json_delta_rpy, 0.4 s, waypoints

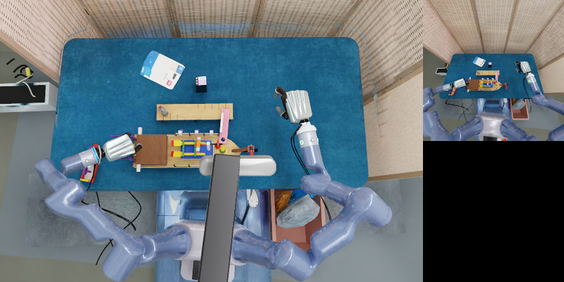R 500 -201 331, 19 65 -74, 88 23 42, 29, tips -33 83 130, -32 134 132, -28 83 92, -42 84 79, -72 98 93. L 339 353 144, 12 -6 -99, 28 -96 9, 50, tips 19 74 127, 15 144 128, 15 85 84, 29 85 71, 58 99 87. Camera 167 9 1422, 17 1 -99, 6 -100 0

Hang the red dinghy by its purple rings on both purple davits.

{"right": {"position": {"x": 0.0, "y": -0.1, "z": -0.1}, "grip": 0.37, "thumb": {"thumb_x": 0.2, "thumb_y": 0.8, "thumb_z": -0.5}, "index": {"index_x": 0.0, "index_y": -0.1, "index_z": 0.0}, "little": {"little_x": 0.1, "little_y": -0.2, "little_z": -0.2}}, "left": {"position": {"x": -4.6, "y": 14.3, "z": 49.9}, "rotation": {"roll": 0.2, "pitch": 0.1, "yaw": 11.2}, "grip": 0.60, "thumb": {"thumb_x": -0.1, "thumb_y": 0.4, "thumb_z": -0.2}}}
